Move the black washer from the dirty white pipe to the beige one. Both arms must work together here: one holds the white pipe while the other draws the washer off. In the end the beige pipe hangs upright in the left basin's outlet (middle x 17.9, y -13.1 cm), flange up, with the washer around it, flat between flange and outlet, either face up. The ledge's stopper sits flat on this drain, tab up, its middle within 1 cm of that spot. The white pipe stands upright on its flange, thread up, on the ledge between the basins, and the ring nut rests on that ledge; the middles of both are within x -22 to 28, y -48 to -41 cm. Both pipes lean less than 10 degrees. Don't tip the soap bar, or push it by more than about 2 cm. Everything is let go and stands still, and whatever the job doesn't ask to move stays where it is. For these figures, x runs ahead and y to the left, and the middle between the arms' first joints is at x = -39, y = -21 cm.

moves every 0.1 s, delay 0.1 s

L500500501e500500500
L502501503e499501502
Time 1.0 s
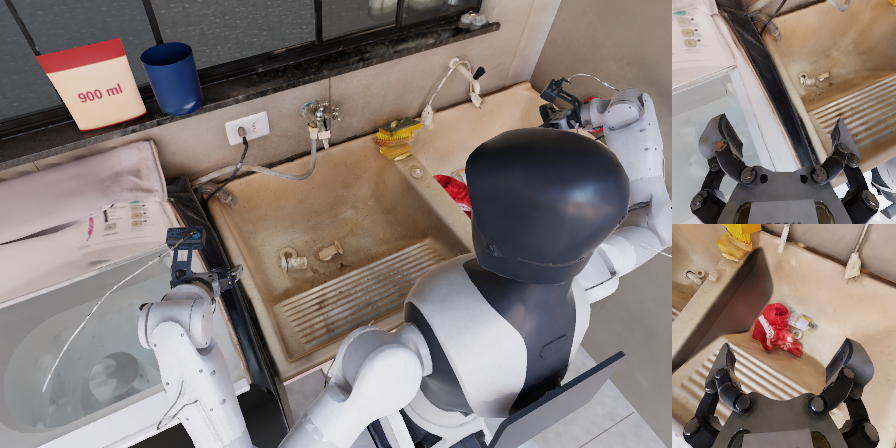C551 R640714512432558545555500583126e686709413 L432702381494558581600499508126e468712276

L504502506500502499500e498502504
L506502509501504499500e496503506
L507503511501504499500e495504507
L510503514501504499500e494504509
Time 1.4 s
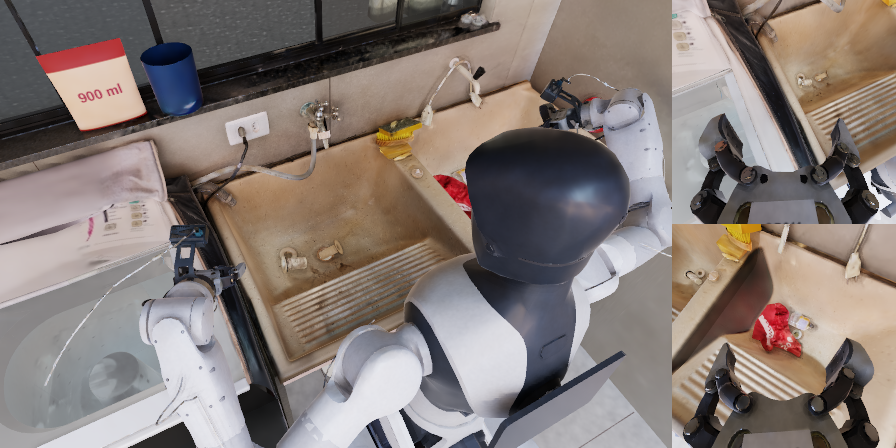C551 R640714512432558545555500583126e686709413 L434702384497558581600498505126e467713277

L512503517501505499500e493504511
L514504520501507499500e491504514
L516504521501508499500e490504516
L518503522500508499500e490504517
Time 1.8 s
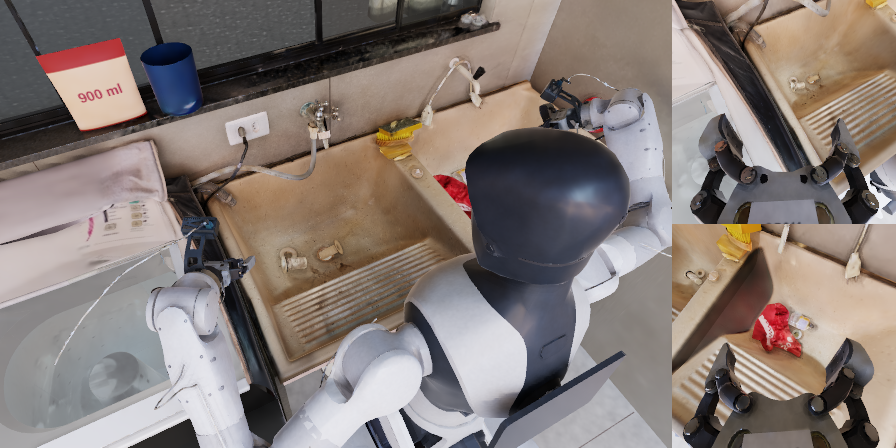C551 R640714512432558545555500583126e686709413 L439704390504557582600497497126e464715282

L520502524500508500500e489502518
L522502525500509500500e489501519
L524503525500510500500e489501520
L525502525500510501500e489499521
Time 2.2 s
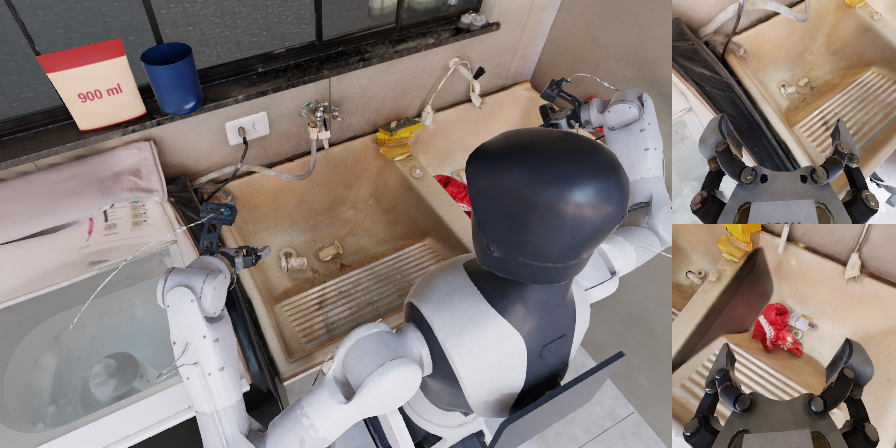C551 R640714512432558545555500583126e686709413 L448705400515557581599496485126e459716289

L526502524499510502500e488497521
L527501523499510503500e488494521
L527502522498510504500e488492522
L527502521498510504500e489491522
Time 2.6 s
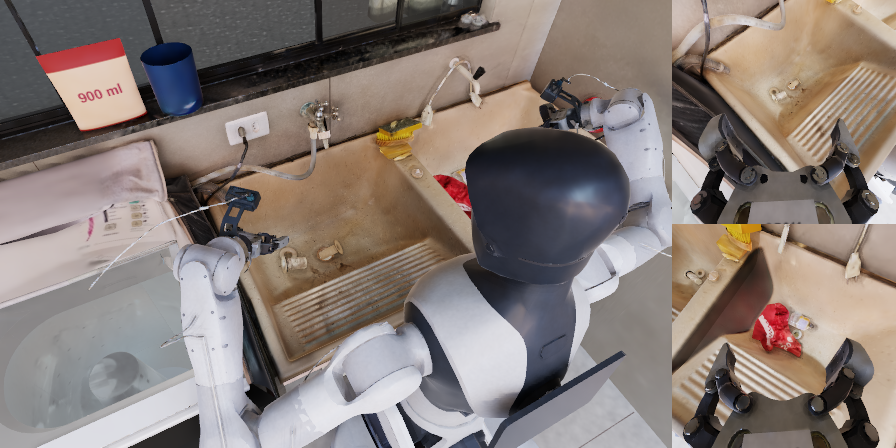C551 R640714512432558545555500583126e686709413 L458706410524558578596498471126e455715298

L526503519497510505500e489489521
L525504517497510506500e490486520
L523504515497509507500e491484518
L520505513496508507500e492483517
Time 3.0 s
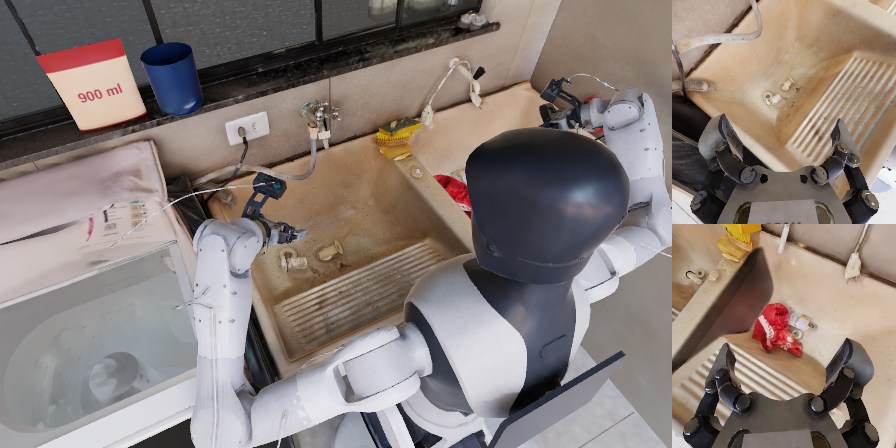C551 R640714512432558545555500583126e686709413 L469708417531563571591504458126e451710306

L517505510496507508500e492482516
L513506508496506509500e493481513
L511507506495506509500e494480512
L508508505495505508500e495479510
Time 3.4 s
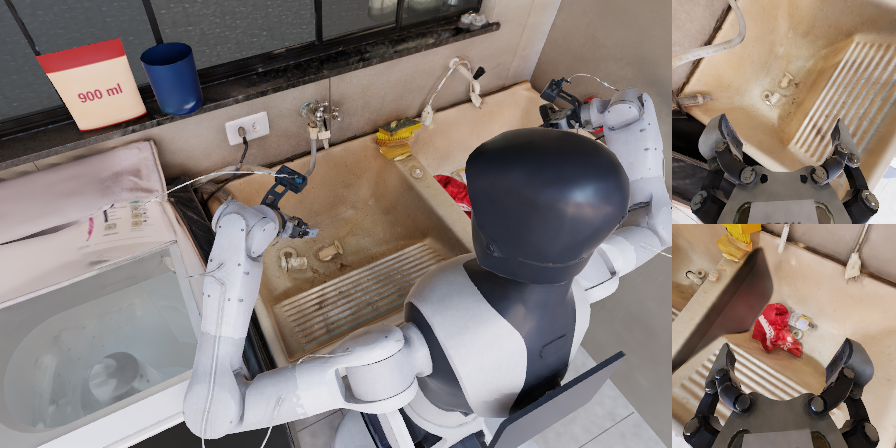C551 R640714512432558545555500583126e686709413 L476710421530571564585511449126e448703312

L503508503495503509500e496479507
L499508502495503509500e497479505
L497507500496502509500e498480504
L493507499496501508500e499481501
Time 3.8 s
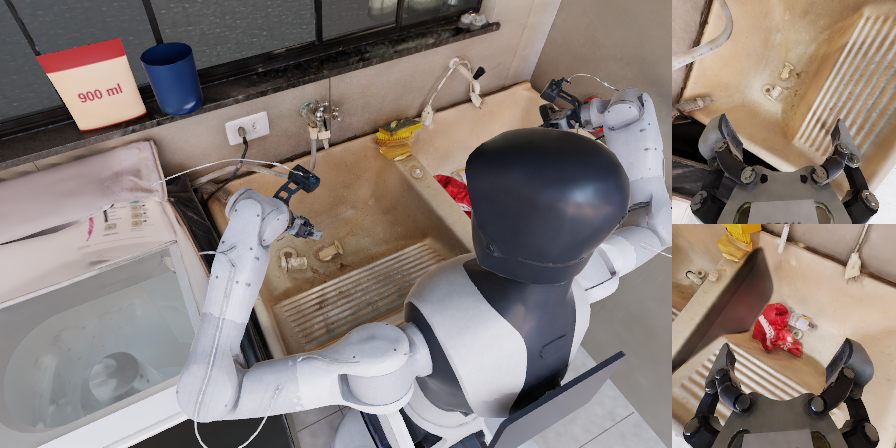C551 R640714512432558545555500583126e686709413 L478713422524578558581517444126e447695315

L491507497496500508500e500481500
L489507497496499508500e500482499
L487506496496499507500e501483498
L486505495496499506500e501484497
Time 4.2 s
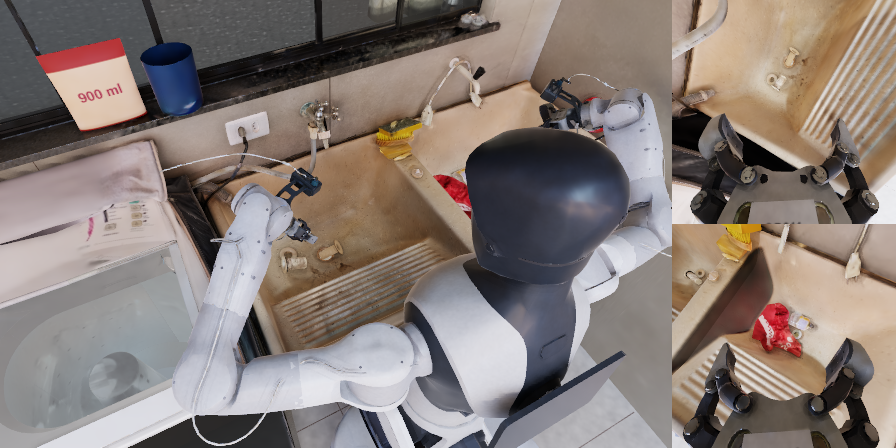C551 R640714512432558545555500583126e686709413 L474716421515583553579522442126e446687315

L484505494496498506500e501485496
L484504494497498506500e502487495
L485504493497498505500e502489495
L485503493497497504500e502490495
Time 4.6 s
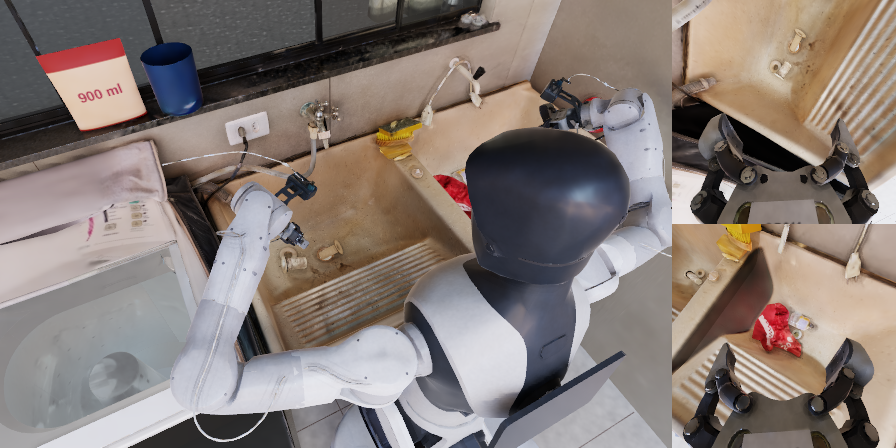C551 R640714512432558545555500583126e686709413 L469719419507587549578526443126e447682313

L485503494498497504500e502491495
L486502494498498504500e502492494
L488502494498498503500e502494495
L489501495499498502500e502495495
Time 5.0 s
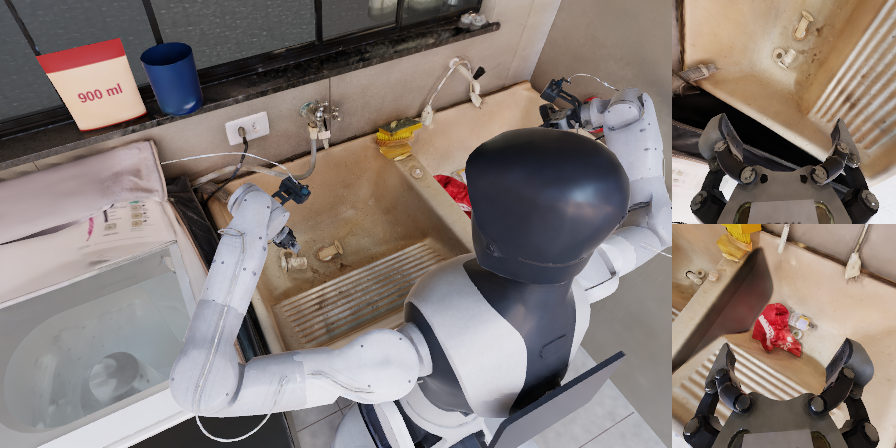C551 R640714512432558545555500583126e686709413 L463720416501589546578528444126e448678311

L490501495499498502500e501496495
L492501496e501497497
L494501497499499501500e501498498
L496501498e500499499
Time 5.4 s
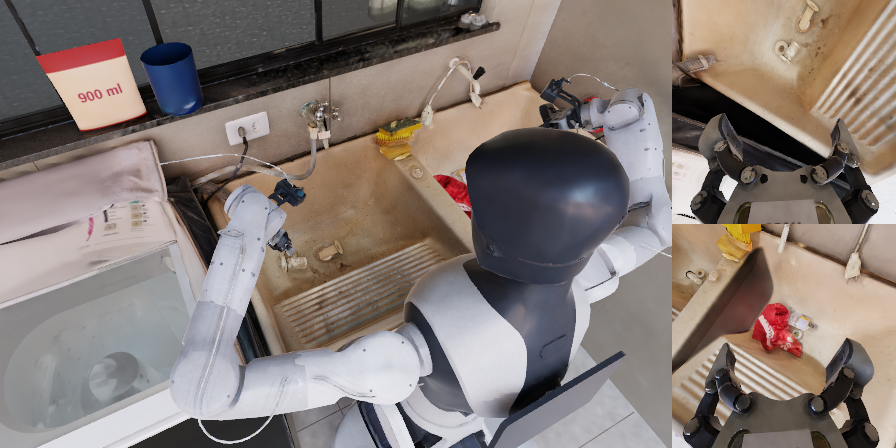C551 R640714512432558545555500583126e686709413 L460720415499589545579529446126e448677310

L498500499e500499500
hold
hold
hold
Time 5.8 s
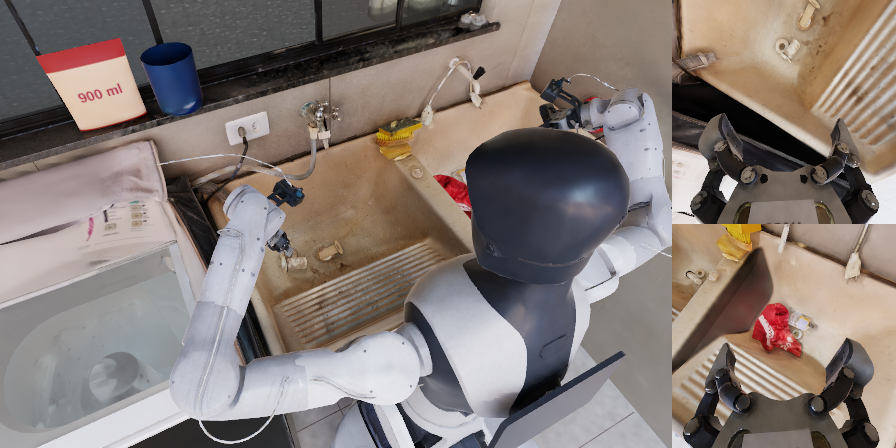C551 R640714512432558545555500583126e686709413 L460720414498590544579529446126e448677310

hold
L499502502e500499503
L498510508498501500500e499497510
L497521516496502501500e498495522
L496534523493503501500e498494533
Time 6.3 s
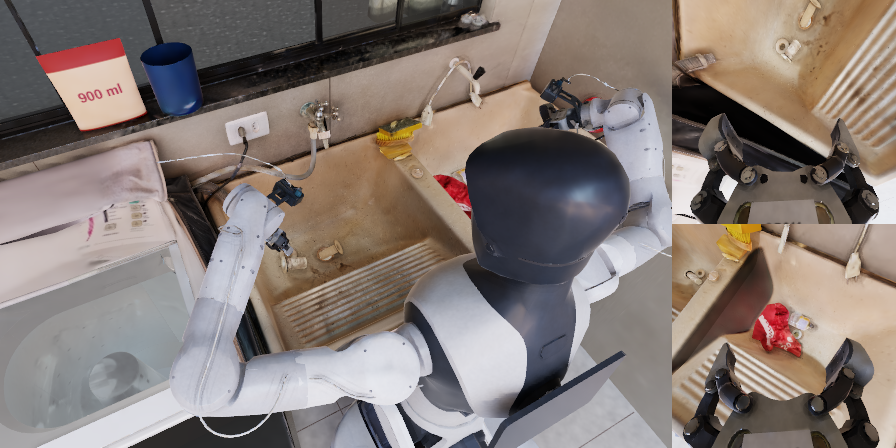C551 R640714512432558545555500583126e686709413 L459723417498590543578528445126e448676313

L496546527491505501500e499495543
L495556528489506503500e502496550
L495565527488506504500e506499556
L495571525487507506500e511503561
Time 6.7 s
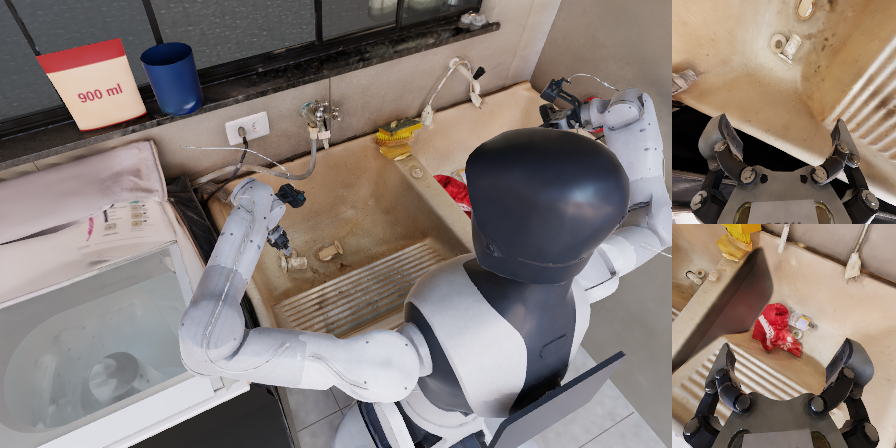C551 R640714512432558545555500583126e686709413 L457741429498595533573524436126e449674331

L494574521486509508500e516508563
L495573518486511509500e522513562
L496570516487512510500e527517560
L498564514488513511500e532520556
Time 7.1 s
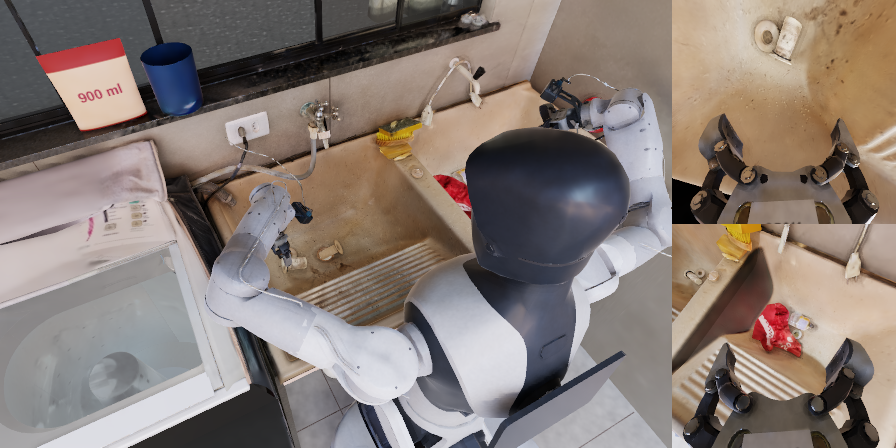C551 R640714512432558545555500583126e686709413 L456770438491598516560519422126e456678355

L500555514490514512500e535522550
L503546515492515511500e536523543
L507537515493514510500e536522536
L508528515494513509500e534521529
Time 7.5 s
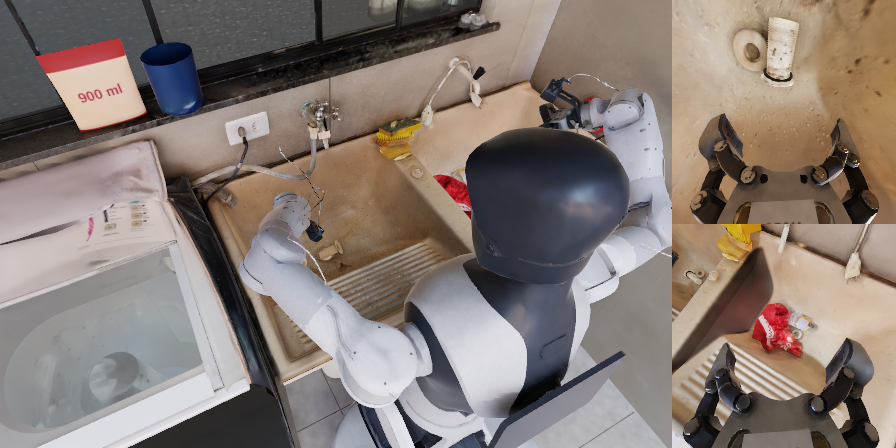C551 R640714512432558545555500583126e686709413 L457791445478597507540515410126e469686375

L509520514496511507500e529518522
L508514511497508505500e522513515
L505508507498505503500e514508509
L502503503e506504503
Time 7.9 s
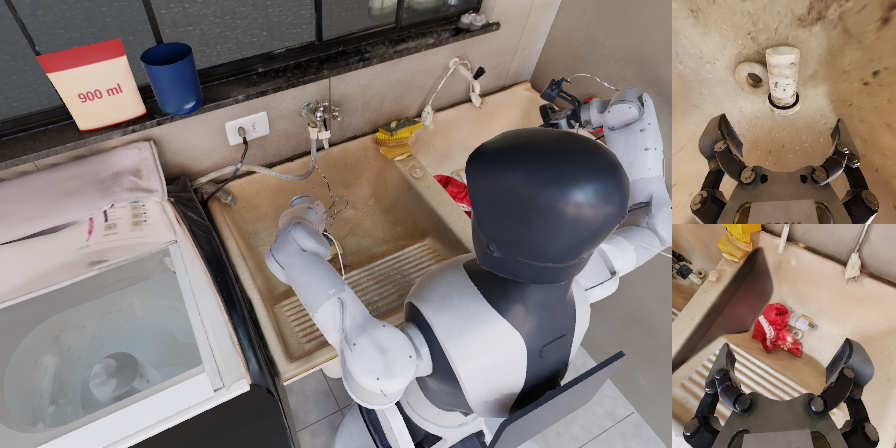C551 R640714512432558545555500583126e686709413 L461798450470595505525513404126e480692383

hold
hold
hold
hold
R500500500500500500460 L499504500500500500479
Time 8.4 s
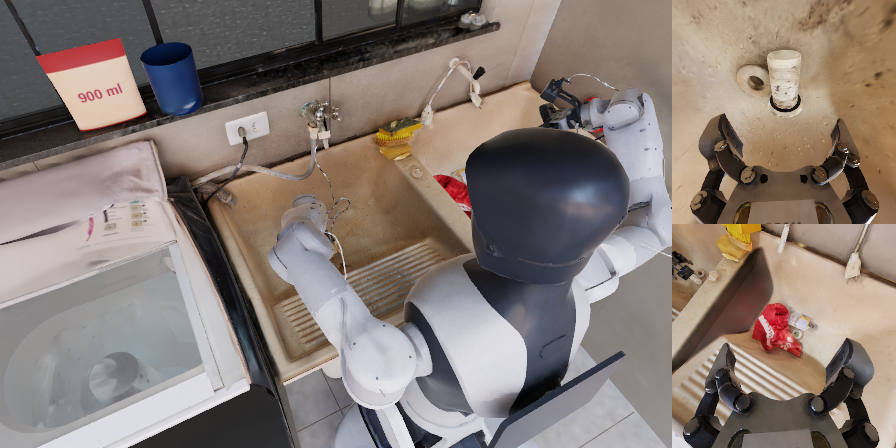C551 R640714512432558545555500583126e686709413 L461799450470595505524513404126e481693384

R500500500500500500460 L498507499500500500479
R500500500500500500460 L498509499500500500465
R500500500500500500462e504490496 L498510500500500500476
R500500500500500500474e504489495 L497511500500500500479
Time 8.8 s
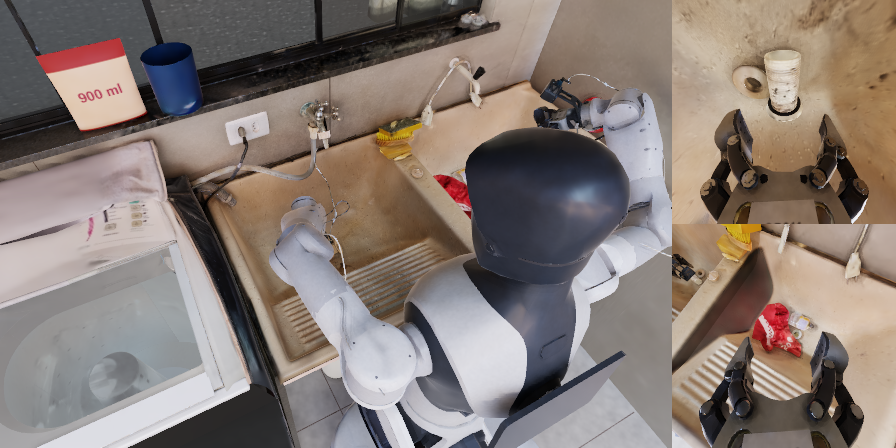C551 R640714512431557545555501583076e686709413 L460801450470595505524513404091e481695384

R501502500500500499488 L497511500500500500490
L498510500500500500495
L499508500
L499506500
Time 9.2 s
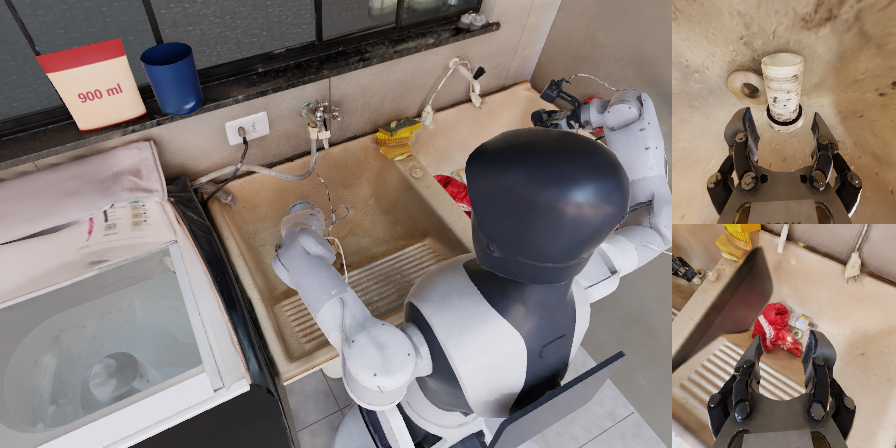C551 R640714512432558545555500583057e687707412 L458805450470595505524513404076e483698384

L499505500e507502504
L499505500e507502504
L496503501
Re502494498 L497504502
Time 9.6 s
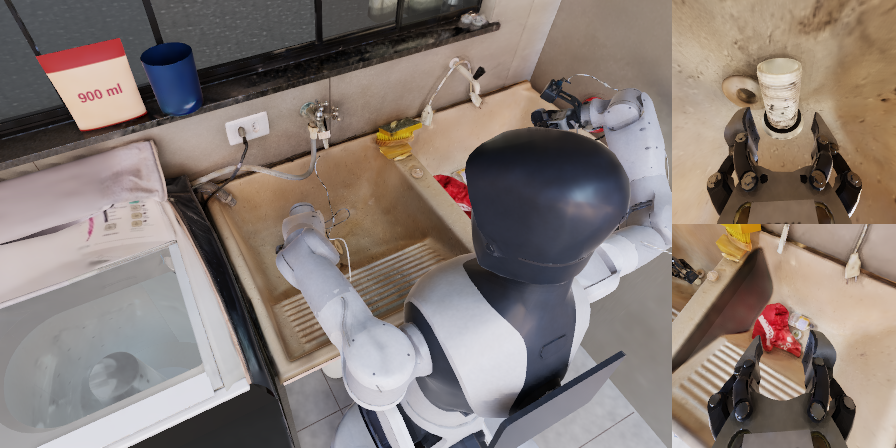C551 R640714512432557545555500583057e687707412 L458807450470595505524513404076e484700385

Re502494498 L500504501
R501502499 L501502500500500500460
L501500500500500500460
L501500500500500500460
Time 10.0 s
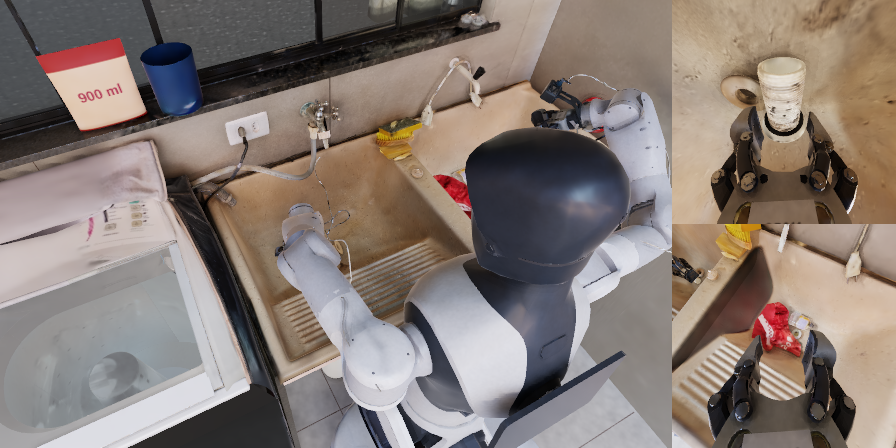C551 R640714512432558545555500584057e688706412 L457808450470595505525513404062e485701385

L501500500500500500460
L501500500500500500460
L501500500500500500460
hold
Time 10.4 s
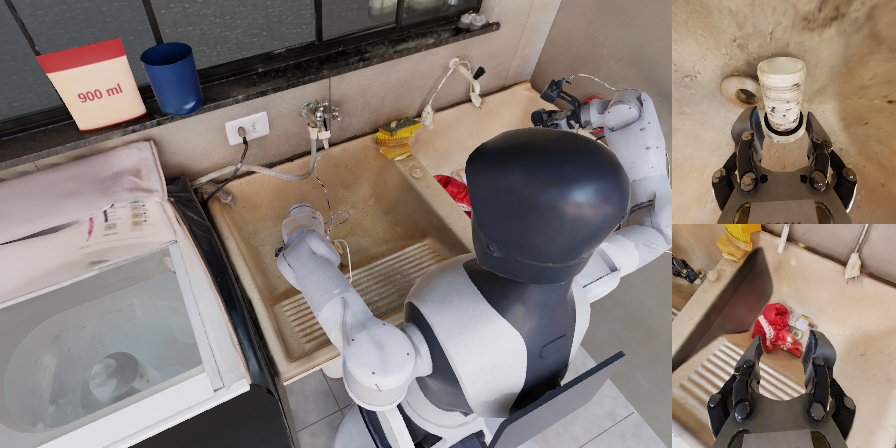C551 R640714512432557545555500583057e688706412 L457808450469595505525513404060e485701385

hold
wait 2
L505484500
L509468499
L511455500503500500490
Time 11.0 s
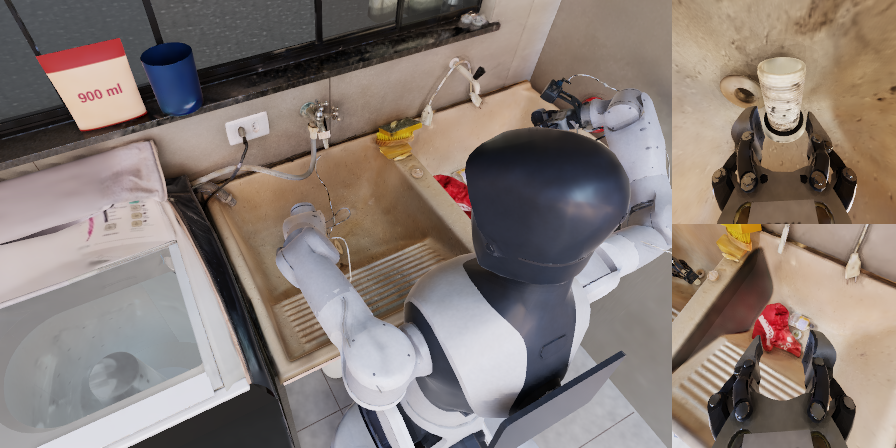C551 R640714512432557545555500583057e688706412 L459805449469595504525512404060e484696384

L512451497504500499490
L514448492505499498490
L513445491507499498490
L513444490508499497490
